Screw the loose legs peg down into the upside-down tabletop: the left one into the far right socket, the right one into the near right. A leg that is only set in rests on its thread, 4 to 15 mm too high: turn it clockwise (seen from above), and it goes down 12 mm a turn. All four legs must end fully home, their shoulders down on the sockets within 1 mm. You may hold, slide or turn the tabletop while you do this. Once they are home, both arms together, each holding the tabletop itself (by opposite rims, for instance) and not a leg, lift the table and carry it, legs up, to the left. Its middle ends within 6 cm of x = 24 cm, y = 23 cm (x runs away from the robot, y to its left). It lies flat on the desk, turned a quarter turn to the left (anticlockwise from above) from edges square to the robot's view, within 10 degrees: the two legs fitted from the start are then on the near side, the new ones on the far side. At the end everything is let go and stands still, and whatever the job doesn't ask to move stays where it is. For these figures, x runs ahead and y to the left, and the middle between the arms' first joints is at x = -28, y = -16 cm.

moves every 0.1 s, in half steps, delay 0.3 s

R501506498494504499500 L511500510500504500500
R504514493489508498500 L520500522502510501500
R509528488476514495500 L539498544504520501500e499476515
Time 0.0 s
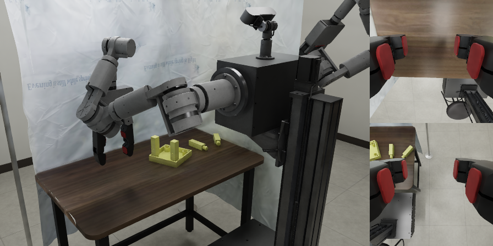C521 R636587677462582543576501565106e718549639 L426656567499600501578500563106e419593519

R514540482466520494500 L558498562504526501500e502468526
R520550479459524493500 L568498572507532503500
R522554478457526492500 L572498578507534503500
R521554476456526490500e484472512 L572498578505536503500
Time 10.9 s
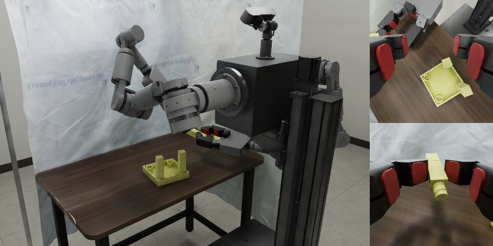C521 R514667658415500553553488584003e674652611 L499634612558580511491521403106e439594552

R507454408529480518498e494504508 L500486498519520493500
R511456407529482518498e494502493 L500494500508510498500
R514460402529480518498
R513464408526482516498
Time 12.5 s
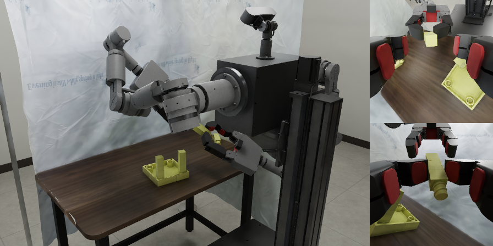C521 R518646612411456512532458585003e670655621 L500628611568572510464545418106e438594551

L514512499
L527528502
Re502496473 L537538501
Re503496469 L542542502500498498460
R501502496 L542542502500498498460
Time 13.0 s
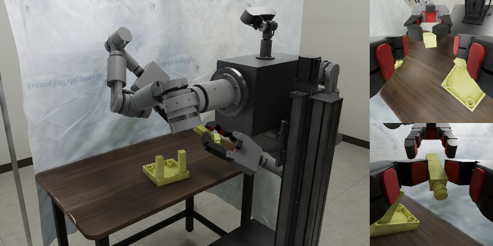C521 R518646612411456511531458585003e670655620 L501630611568573510464545418106e439596551

L529532501500500498496
L519520502500500500485
R500500502500500500514 L513512501500500500460
R500502502500500500510e501496477 L508508500500500500460
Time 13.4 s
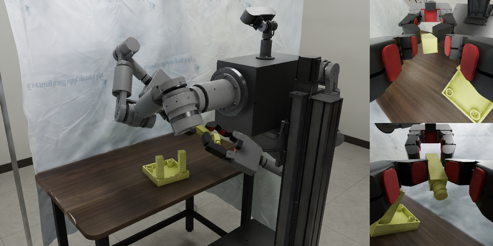C521 R518647612411457511531458585003e671654617 L509638611569572510465545418062e442605551

R504504499498500500540e501496477 L502502500500500500474
R508506498500500500540 L498498499
R514508499500500500540 L496498499
R518510498500500500540
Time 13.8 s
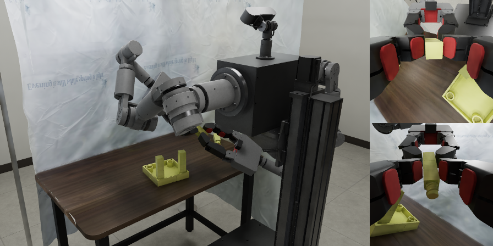C521 R518646612411456511532458585028e671654616 L512641611569572510465545418006e443607551

R521508495500500500540 L492492500
R524504490500500500518 L485484499
R536506487498502500505 L475480500496496501497
R547508489496504499500 L465478500494490501497
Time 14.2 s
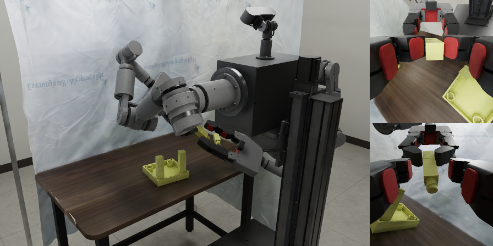C521 R521647612411456512532458585091e672654615 L512641611569572510465545418003e443607551

R537506518489512496500e533478455 L463492509487476505497
R524504550480518494500e526474446 L466510514479464507497
R510508578471526492500 L467522518473458508497
R504512596467530491500 L468528520471456509497
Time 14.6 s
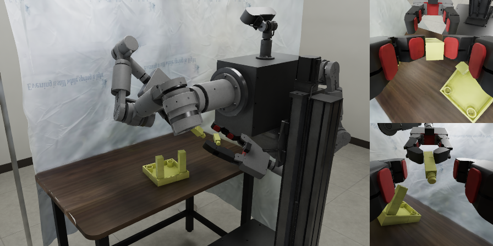C521 R529649610411457515534461586106e676651611 L506637612568573511470542414003e441603550

R508518595467532491500 L468530522472454511497
R514522593467532491500 L468530522474454510497
R520530586465532490500 L470528521473454508497
R528534582465532490500 L470528521471454509497
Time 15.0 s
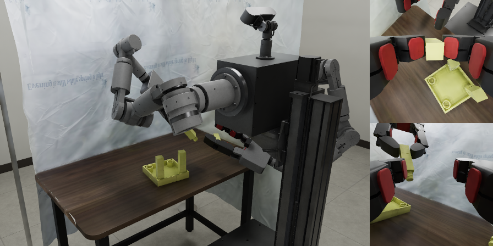C521 R531650624413465536546475585106e680647601 L500641614560579515492525403003e439602550

R532540575467532489500 L468528522472454511497
R535542572467532491500 L466528522474454510497
R528544576471530492500 L461528516476454510497
R521548581475528489500 L453526511478452511497e514490517
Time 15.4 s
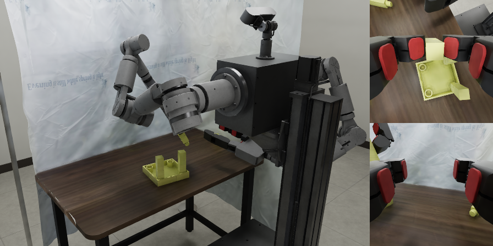C521 R535656644425486564566493575106e678639585 L492648619547587516529503404003e440599552

R512550586479526489500 L439524504481452515497e509494510
R505550591481526490500 L429524496481452517497
R506554593483526490500 L424522493484450518497
R510556592483528488500 L424522493484450518497
